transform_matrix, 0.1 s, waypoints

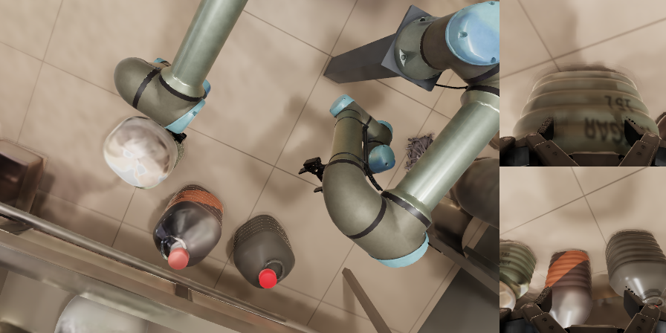R -479 -282 458, -62 30 -72, -43 -90 0, 88. L -589 289 151, -52 20 -83, -36 -93 0, 88. Camera -314 85 1531, -18 -14 -97, 43 -90 5
right matrix: 0.650 -0.435 -0.623 -0.479 -0.313 -0.901 0.302 -0.282 -0.692 -0.002 -0.721 0.458; gripper: 0.088
left matrix: 0.772 -0.359 -0.524 -0.589 -0.296 -0.933 0.203 0.289 -0.562 -0.002 -0.827 0.151; gripper: 0.088

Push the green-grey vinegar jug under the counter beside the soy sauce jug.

right matrix: 0.652 -0.442 -0.617 -0.479 -0.316 -0.897 0.309 -0.282 -0.689 -0.006 -0.724 0.458
left matrix: 0.758 -0.366 -0.540 -0.605 -0.301 -0.931 0.208 0.297 -0.579 0.004 -0.816 0.160; gripper: 0.087
